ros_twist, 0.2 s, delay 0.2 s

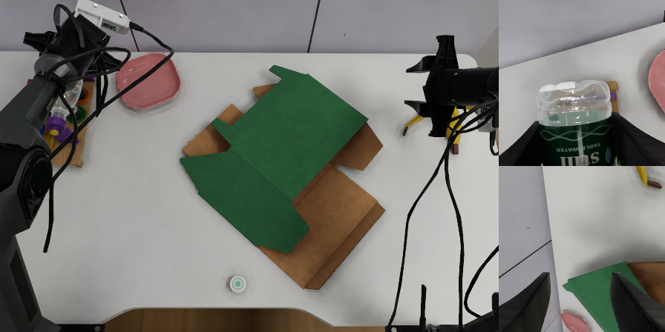R 440 -302 176, 52 29 -80, -84 0 -55, 50. L 529 336 137, 44 42 -80, -2 -88 -47, 55. Camera -5 2 856, 39 -1 -92, 0 -100 1

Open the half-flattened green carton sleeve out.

right_twist: {linear: {x: -0.026, y: 0.014, z: -0.068}, angular: {x: 0.47, y: 0.41, z: -0.36}}
right_gripper: {position: 0.050}
left_twist: {linear: {x: 0.000, y: 0.000, z: 0.000}, angular: {x: 0.00, y: 0.00, z: 0.00}}
left_gripper: {position: 0.015}
